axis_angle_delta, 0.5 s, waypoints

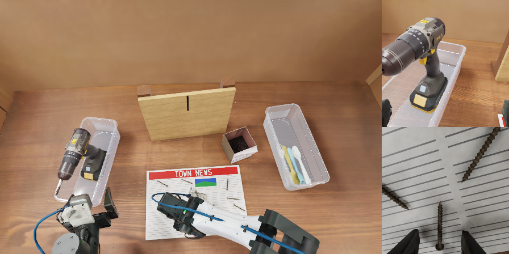R 161 24 21, 2 3 -100, -28 -96 -4, 35. L 224 303 209, 96 17 -24, 18 -98 2, 95. Camera 45 21 933, 47 -1 -88, -3 -100 -1

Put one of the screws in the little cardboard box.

right position: -0.5 -1.2 -1.4; rotation: -0.89 0.41 0.23 2.3; gripper: 0.0
left rotation: 0.28 0.68 -0.68 0.1
